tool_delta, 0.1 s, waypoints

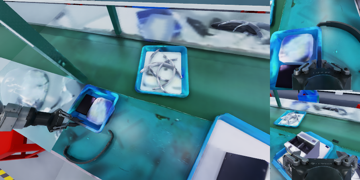R 389 231 -289, -1 59 81, 100 1 1, 102. L -324 455 53, 53 85 -2, -33 18 -93, 14. Camera 504, -12 90 42, 99 14 0

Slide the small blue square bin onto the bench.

L502516499500499498486
